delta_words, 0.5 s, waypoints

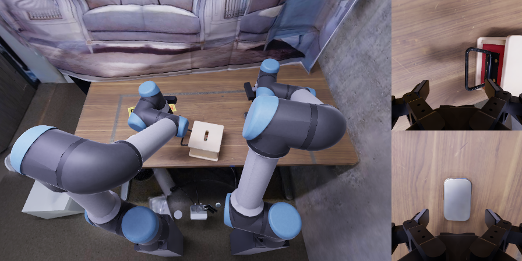R 295 960 707, 1 100 0, -14 0 99, 85. L -130 941 571, 25 97 -5, 94 -26 -20, 85. Camera 1057, -2 86 51, 100 3 0

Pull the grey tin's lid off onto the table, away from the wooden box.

R right 4 down 74 tipaway 0 open 1 L right 0 tipaway 0 open 1
